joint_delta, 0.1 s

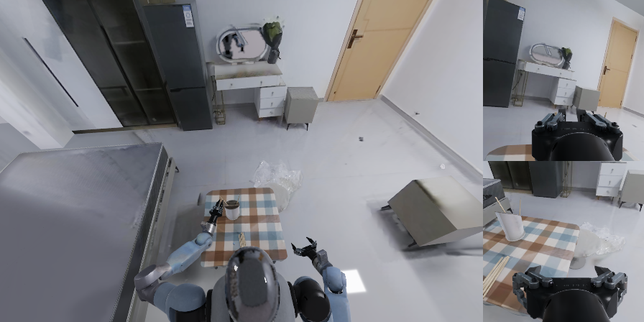R joints -112 77 71 135 19 -32 -37, 301 -332 250, 79 21 -58, 26 -97 -1, 103. L joints 28 -42 40 -89 -62 -30 -17, 621 142 240, 93 -36 -1, -35 -92 19, 22. Camera -46 17 1412, 66 -3 -75, -8 -100 -3

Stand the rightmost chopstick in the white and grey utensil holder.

L536566472403511514478507
